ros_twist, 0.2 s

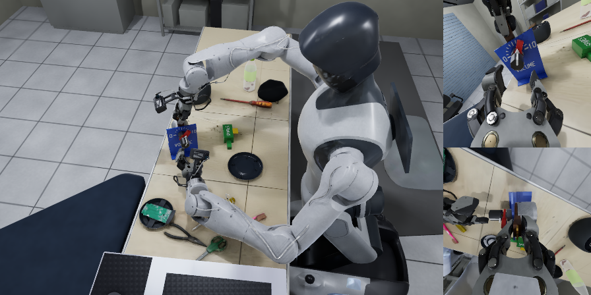R 592 -71 187, 29 13 -95, 40 -92 0, 15. L 543 34 120, 41 -91 3, -80 -37 -46, 52. Camera 291 835 1122, 9 -64 -76, -99 -15 1

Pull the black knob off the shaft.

right_twist: {linear: {x: 0.002, y: -0.002, z: 0.000}, angular: {x: 0.00, y: 0.00, z: 0.00}}
right_gripper: {position: 0.000}
left_twist: {linear: {x: 0.030, y: -0.084, z: 0.003}, angular: {x: -0.02, y: 0.01, z: 0.00}}
left_gripper: {position: 0.051}
